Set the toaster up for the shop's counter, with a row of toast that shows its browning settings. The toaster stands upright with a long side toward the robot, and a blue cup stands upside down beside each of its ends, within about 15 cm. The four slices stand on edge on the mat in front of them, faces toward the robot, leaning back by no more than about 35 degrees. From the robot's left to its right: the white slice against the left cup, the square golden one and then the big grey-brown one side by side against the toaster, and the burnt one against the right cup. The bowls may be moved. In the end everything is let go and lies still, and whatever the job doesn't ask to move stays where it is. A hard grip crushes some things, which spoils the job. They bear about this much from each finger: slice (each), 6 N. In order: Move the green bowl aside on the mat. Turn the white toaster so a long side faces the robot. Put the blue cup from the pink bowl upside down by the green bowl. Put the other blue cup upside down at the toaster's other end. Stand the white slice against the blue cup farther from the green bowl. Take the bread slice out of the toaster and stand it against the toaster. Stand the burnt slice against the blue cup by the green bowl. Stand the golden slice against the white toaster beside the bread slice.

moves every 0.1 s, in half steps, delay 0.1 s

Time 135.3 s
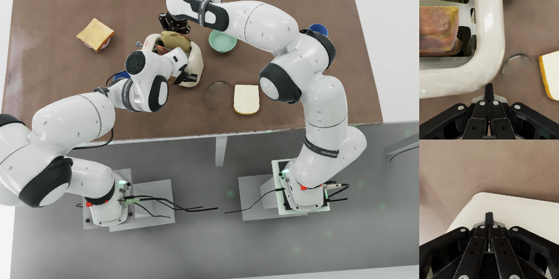C574 R448761430459590486589537474000e549677348 L474763385539587531591470471000e394654281

R482506446502462494500 L536492526499468497500
R484506445502462494500 L536492526499468497500
R485508443502462494500 L536494526499468497500
R487508441502460494500 L534494526497468497500
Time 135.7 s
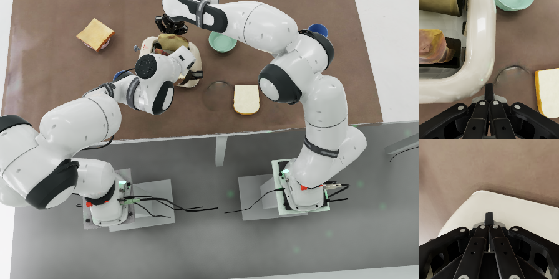C574 R446760426460590484592539491000e549677348 L478762386534586538594469487000e397655281

R490508440502460494500 L534492526497468497500
R494508452498468493500 L528490517499474497500
R496506465496476492500 L522488509498482499500
R503504484494490492500 L515484492500492500500
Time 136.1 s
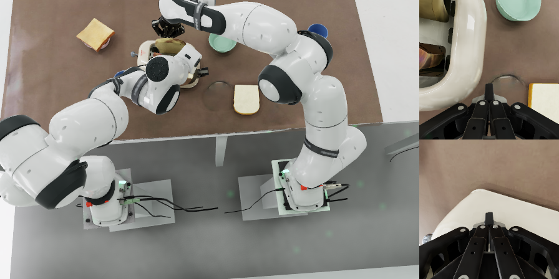C574 R444758423461591482591540507000e548677348 L482762388530586541594467500000e401655281

R505504497492498491500 L510482482
R506504506494502492500 L507482477499498502500
R509500511494506492500 L505482472499500504500
R511496512494510492500 L498484472
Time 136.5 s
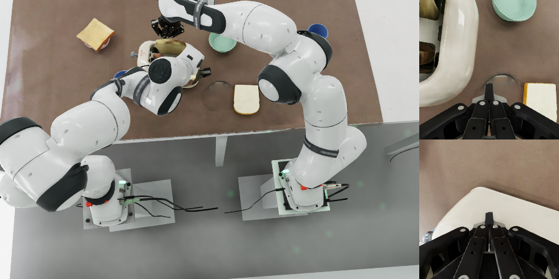C574 R444758423462591481591540508000e548678348 L484760387530586542594467501000e401656279

R512494510494512492500 L495484475497500503500
R512492508494512492500 L493484477
R512490510496512492500 L493484477497502501500
R514488515496512492500 L495486477497504503500
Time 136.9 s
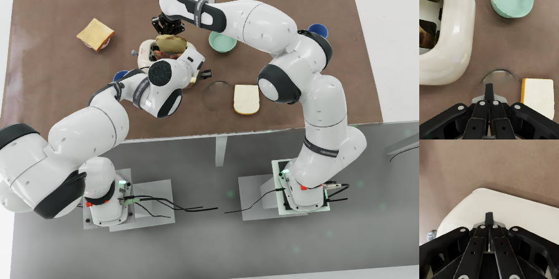C574 R444757424462591482592539503000e548678348 L484758384530586542594467501000e401656276

R515488513498510493500 L495490482
R515492511498508493500 L496492486
R516496509498506493500 L497494491
R517496507498504493500 L497496491
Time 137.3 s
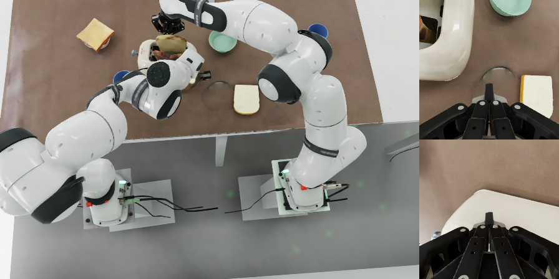C574 R444756425461591483592539500000e548678348 L484757383530586542594467499000e400656274

R517496507498504493500 L497498491
R515496507498504493500 L497498491
R515498507497504495500 L498496493
R510500507 L499494496
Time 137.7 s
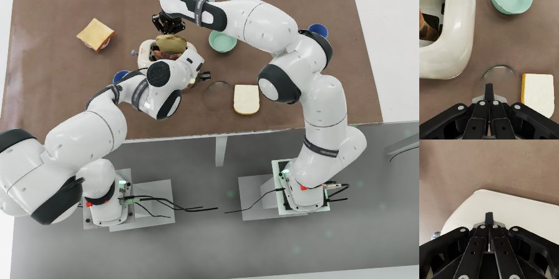C574 R445755426462591482592538499000e548678349 L483757382530586541595468499000e400656273

R505502504 L501496498
hold
R496502499
R494502498
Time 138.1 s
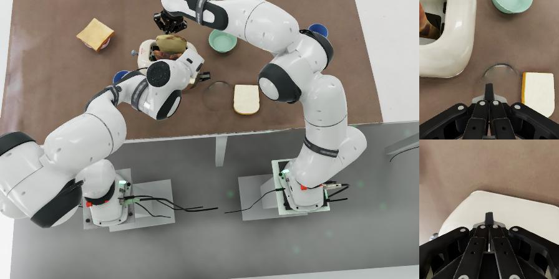C574 R447755426464591482593537497000e549678349 L483757381529587541595468499000e399656272

R494502498
R496502501
hold
R499502504
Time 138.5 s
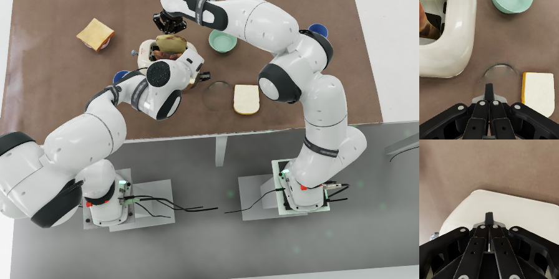C574 R446755426463591482593537498000e549678349 L483757381529587541595468499000e399656272

R499502504
hold
hold
hold
hold
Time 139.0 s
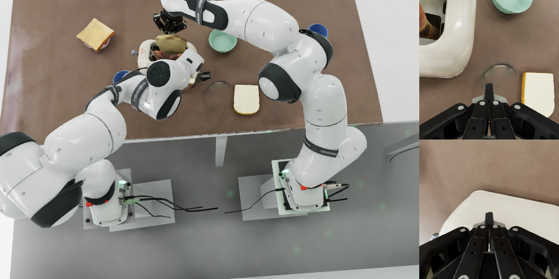C574 R446755426463591482593537497000e549678349 L483757381529587541595468499000e399656272

hold
hold
L492504499500504500500
L480506498499508502500
R489502503498498506500 L458510495499514504500
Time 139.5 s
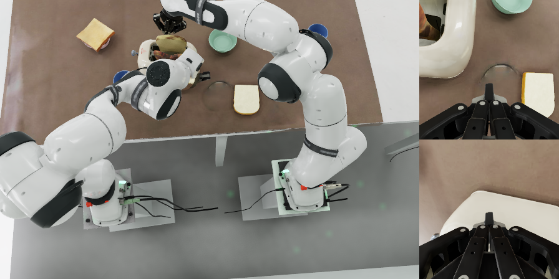C574 R446755426463591482593537497000e549678349 L483756381529587541595468498000e399656272

R477506505494498513500 L439516489500518506500
R456510511485496527500 L426520483499520508500
R438514518477496539500 L419520478501522511500
R434530523476496543500 L425526478503518509500
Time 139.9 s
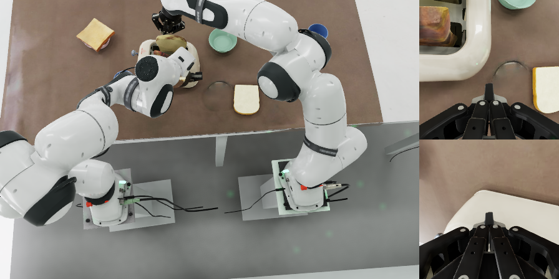C574 R443756426459589479591541497000e548681351 L475759382531588536595471490000e395655272

R440542525477496539500 L431532478504516508500
R453564516485496529500 L452550480504510506500
R462576507489496520500 L467566485505506504500
R469578498495498515500 L483576495508502502500
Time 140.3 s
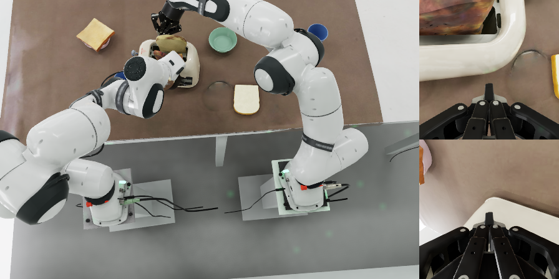C574 R438764430447579470584553493000e548690359 L467764380531589533595474482000e392655274

R473574493498500512500 L494584500
R478556491499500510500 L501576504
R485544489499500508500 L507564504
R487518481500500506500 L509538511
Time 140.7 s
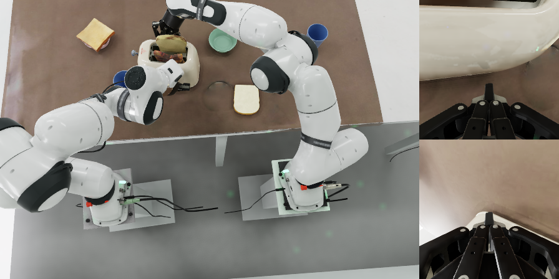C574 R436775430445577468583555493000e546695362 L464774380530589534595475482000e393654280

R489500475500500506500 L509514518
R488484467500498506500 L510492526504498499500
R487476460500494506500 L512478533504494499500
R489470456501488504500 L514474536504490501500
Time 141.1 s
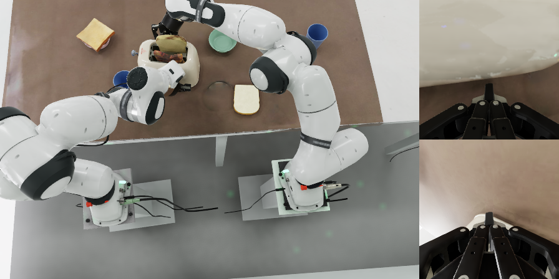C574 R434777428445577467582556493000e546696362 L465777382531589534595474482000e395654285

R489464455501484504500 L515476532501484503500
R489464455501478503500 L517474533504478501500
R489462456501474503500 L517466539504474501500
R486462451500470500500 L513462544506470500500
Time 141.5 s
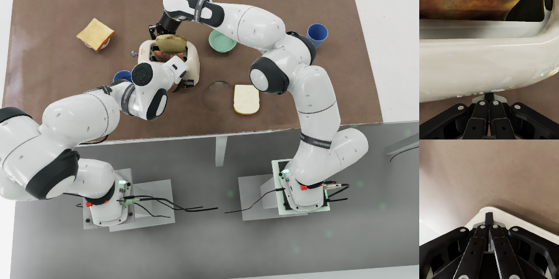C574 R432774425445576465582558498000e545696362 L468775384528590534596475489000e397654285

R483468448500466500500 L510460547506468502500
R483476461498470499500 L502460539508474502500
R483484474497476501500 L496464526510480503500
R485490495497486501500 L489464507511488504500
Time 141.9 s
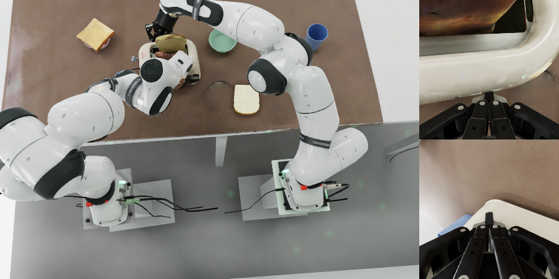C574 R431768422450577459582557508000e544698362 L472772387524590536596474501000e399655285

R485494508497492501500 L486466491511494504500
R485496514 L486468485511496506500
R486484525500502500500 L484460470509500505500
R487472534502506501500 L480454456507504504500
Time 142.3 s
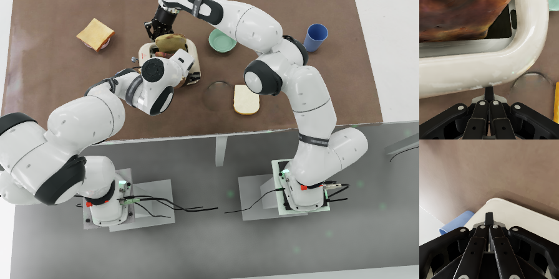C574 R431766424451576456581558510000e542704363 L472769387524589538596474501000e400655282

R486474523 L479460460505504504500
R488482511 L480470471508502502500
R488494498 L479482481508498502500
R488502492 L481494488505498504500
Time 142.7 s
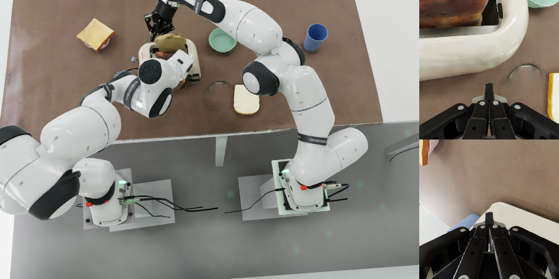C574 R431762428449575458581559508000e541708365 L472764383525589538596474499000e398655275

R488504490 L482498490
R488504490 L485498493
R488504490 L487496494
R492502493 L489494494
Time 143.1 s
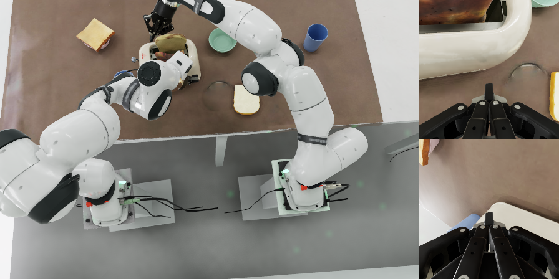C574 R431763428449575458581559508000e541709365 L471764382524589538597475499000e397656273

R497502497 L494496494
L497498497
R503498503
R503498503
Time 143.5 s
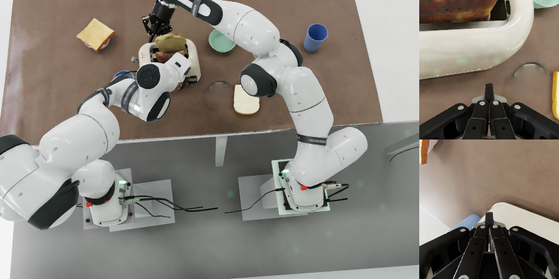C574 R430763427450576458581558509000e540709364 L469764381523589540597476498000e397656270

L504502501
L504502501
L504502499
L506502500
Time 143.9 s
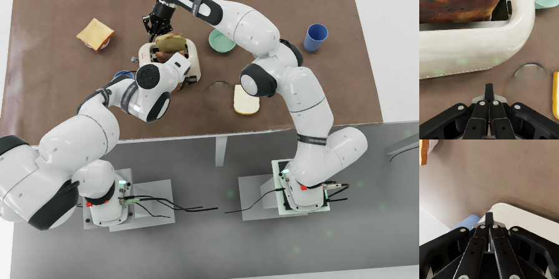C574 R430763427450576459581558509000e540709364 L469764381523589540597476499000e397656270

L506502502
L506502502
L506502502
L506502502
L506502502
L506502502
L506502502
R498468506497500501540 L504472493498500499540
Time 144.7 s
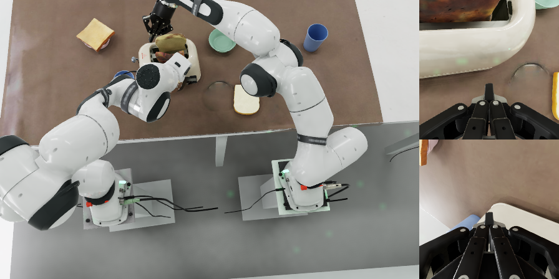C574 R430763428450576459581558509000e540709364 L469764381523589540597476500000e397656270

R498438514499502504540 L502444486498500499540
R495410515498506514540e510490503 L477410486493498502540
R496418513501506517540 L470418490495498503528
R499404502498510525540 L444402492494498504515
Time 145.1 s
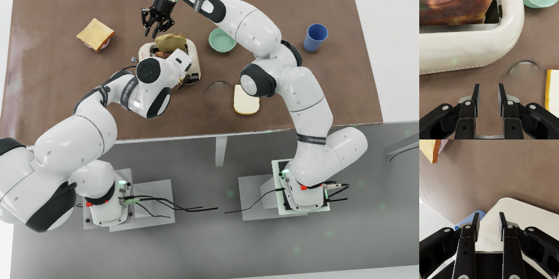C574 R430755429448575458580560507036e540710365 L470758380522590536597475501033e395656268

R509398490498510527540 L427416493494500504500
R519392479499508529531 L411428495492500506500
R531396468500508525518 L404438497492502504500
R542406461500508525505 L401452496491502503500
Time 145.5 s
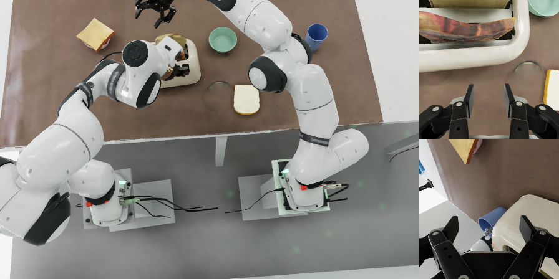C574 R429739431435565460570572502085e546699364 L461747381519593532597478505042e392658260

R550416455501508523500 L399462495491502503500
R555426453503510524500 L399468493491502503500
R563434449503510522500 L399476495490500505500
R570442445505512523500 L394480496492500506500
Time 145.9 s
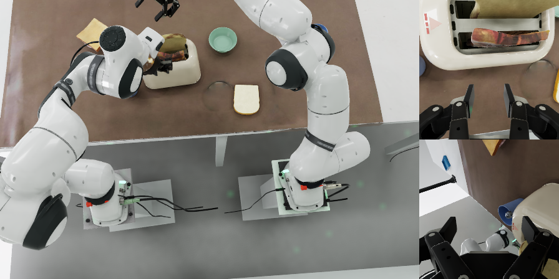C574 R433724428424553462558581499088e556683359 L447742381518595525598479507042e389659257

R575446442505512523500 L389484500491500508500
R583458438505514523500 L384488503493502510500
R590468436506516521500 L380494502493502510500
R594476436506516521500 L382496502493500510500
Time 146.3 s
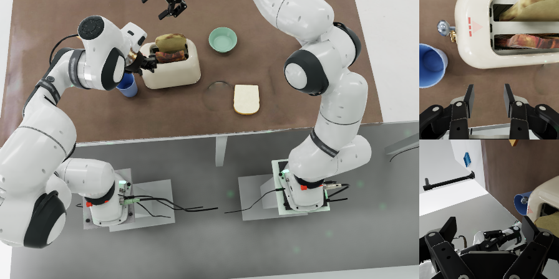C574 R440712421416541464545589496088e565670349 L433741381518597518598480510042e388659256

R599486433508518520500 L382504500491500510500
R602494432508518520500 L384508501491500510500
R603498428508518520500 L387512500491502510500
R605504427508518521500 L391526501491502510500
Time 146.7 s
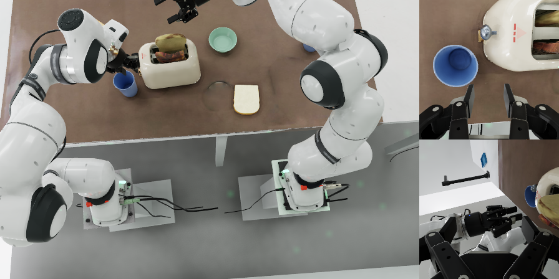C574 R450707413409529469532595495088e572660336 L418742381515598512598483513042e388659257

R607508427508518521500 L396540503489502509500
R609512430508518521500 L400552504487502508500
R608516432508518521500 L417562503487502508500
R602516436508518521500 L436564503489502509500
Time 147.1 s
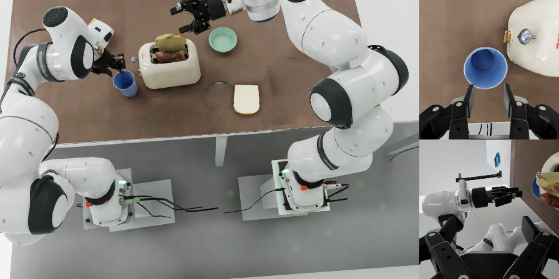C574 R462706404405517474518598495088e575654322 L405747382513599507598486515042e388658259

R594516444508518520500 L453560502491504508500
R583514451507516517500 L461550504494504506500
R561510467507514511500 L468534507498504506500
R553508473508514509500 L470522507502504507500
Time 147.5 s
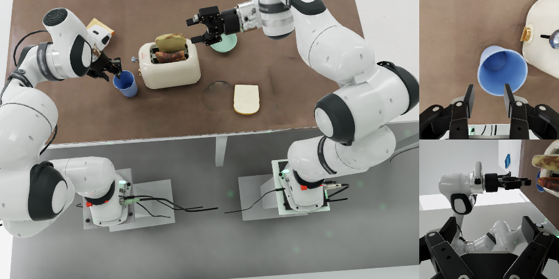C574 R472708396403507478508600496088e577652311 L401754381512599501598488516042e388656265

R545504477506512508500 L475512507504504506500
R545504479506512508500 L477508505504506506500
R544504480506512508500 L477506505504506506500
R542504482506512506500 L477506505504504506500
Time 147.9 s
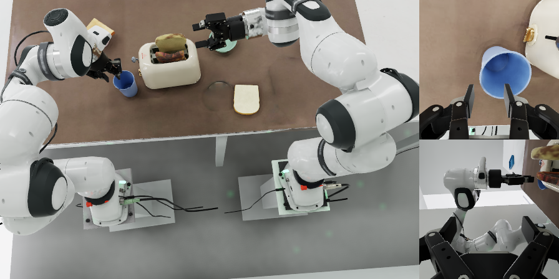C574 R476709393402503480504600497088e577652307 L400756381512599500598488516042e388656266

R541504484506512506500 L480506504505504504500
R539502483504512506500 L487506502
R539502483504510506500 L492504498
R534502486505510504500 L499500497
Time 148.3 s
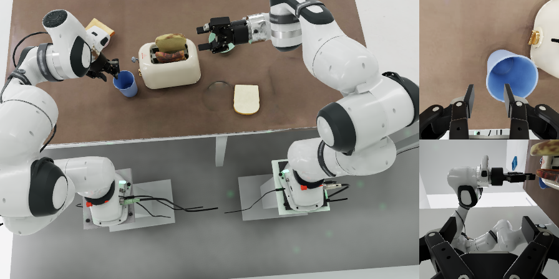C574 R479710392402500481501600497088e578652305 L398757382510599501598490514042e389656267

R530500491505510504500
R525498495506510502500 L501496498
R522498497504510501500 L501496498
R522498497504510501500 L501496498
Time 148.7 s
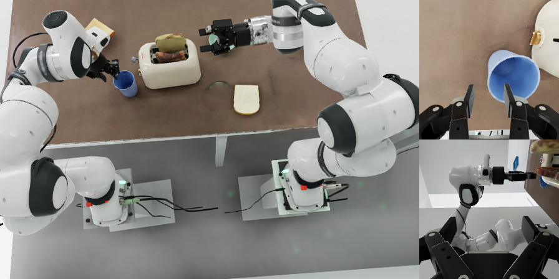C574 R480711391402499481499600498088e578651304 L397757382510599502599490514042e389656267

R522498497504510501500 L501496498
R520498496504508499500 L501496498
R514498494503506499500 L501496498
R508498496
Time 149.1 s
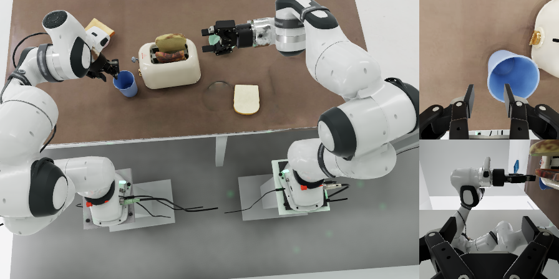C574 R482710390401498484499600499088e578651302 L397757382510599502599490514042e389656266

hold
R497502503
R496504507
R496504507
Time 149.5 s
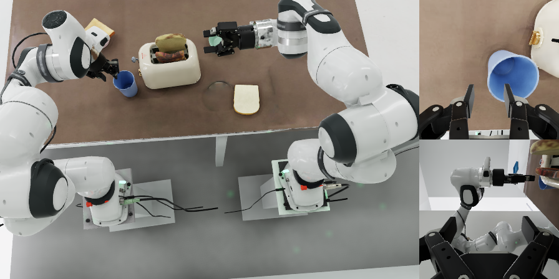C574 R483710389401499486499600500088e578651299 L397756382510599502599490514042e389656266

R496502507
R496502507
R494502504
R494502504
R494502504
R494502504 L503510499
R494502504 L503520499
R494500504 L504534499
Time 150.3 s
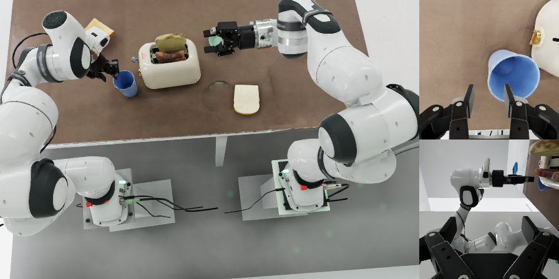C574 R483710390401499486499600500088e578651299 L397757382510599502599490514042e389656266

R494500504 L505542504
R495500503 L508544507500500500500
L512540510
L513538512
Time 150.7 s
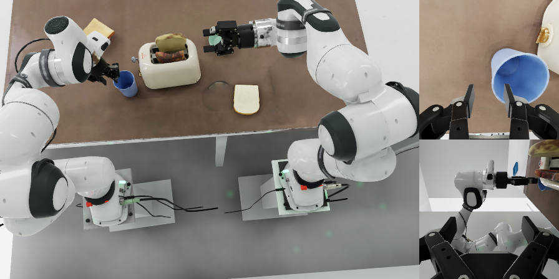C574 R483710390401499486499600499088e578651300 L396761380509600502598490515042e389656266

L514534515
L515534518
L516534516
L516532516
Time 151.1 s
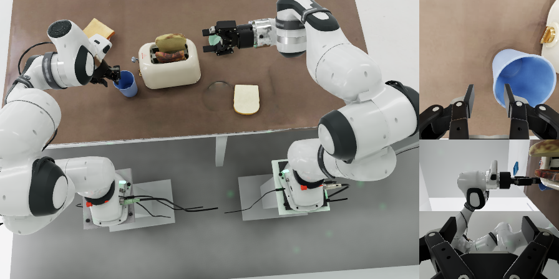C574 R482710390401499486499600499088e578651301 L396764380509600502599491514042e389656267

L516530516
L514524515
L514520515
L514516515499500497460
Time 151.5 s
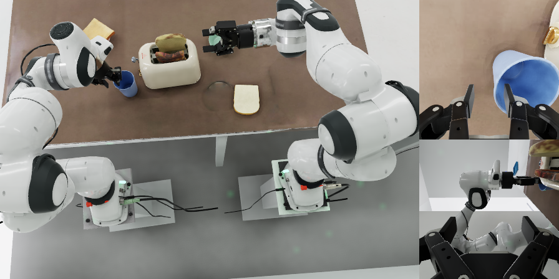C574 R482710390401499486499600499088e578651301 L396766380509600502599491514042e388655269

L514514515499500497460
L514514515499500497460
L514514515499500497475
L515512513499500497491
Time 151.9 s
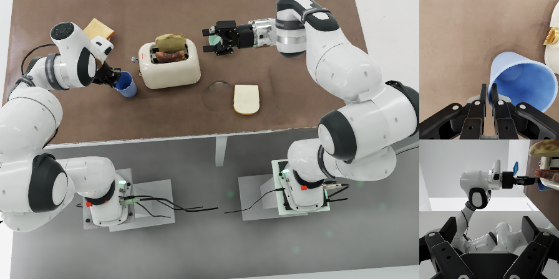C574 R482710390401499486499600499088e578651301 L397767381509600502599491514007e388655269

L512514508
L511514506
L510514503
L510514503
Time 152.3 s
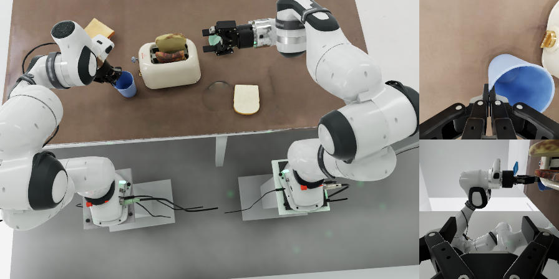C574 R482710390401499486499600499088e578651301 L397767382509600502599491514004e388655270

L508514502
L508514502
L508514501
L508514501
L508514501
L508514501
L508514501
L508512501
L508512501
L508512501
L508512501
L508512501
L508512501
L508512501
L508512501
L508512501
L508512501
L508496501
L508480501
L508444501500498487497
L511408499501498477497
L511372499504498461497
L508346496507500452497
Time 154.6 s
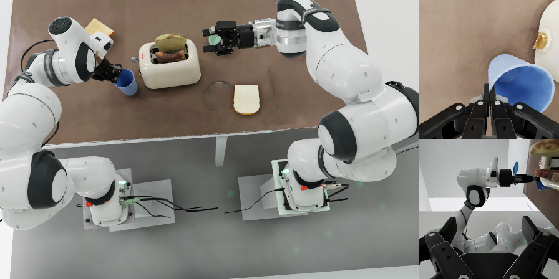C574 R483710390401499486499600499088e578651300 L399762383514599502598486515004e388655270

L509334490509500446497
L513332485511502445497
L522334484512502443497
L528338484512502443497
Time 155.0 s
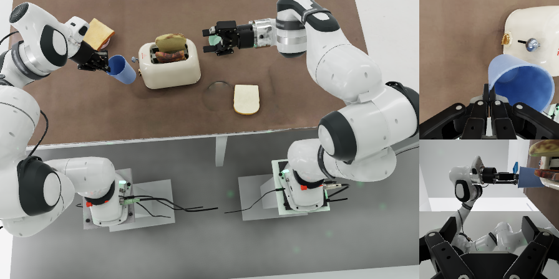C574 R483710390401499486499600499088e578651300 L399743385538592505591462515004e384656265

L536340484512502443497
L543342484512504443497
L554346484512504443497
L562350484512504443497
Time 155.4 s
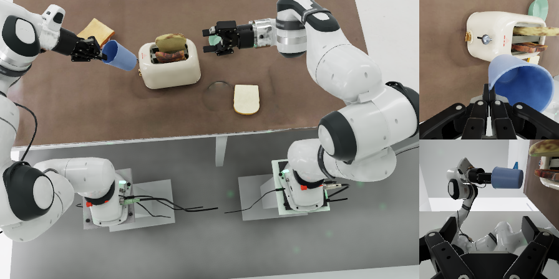C574 R483710390401499486499600499088e578651300 L404723385562578509577438514004e381657261

L581366484512504443497
L594382482513504441497
L603414480511504445497
L602444478512504449497
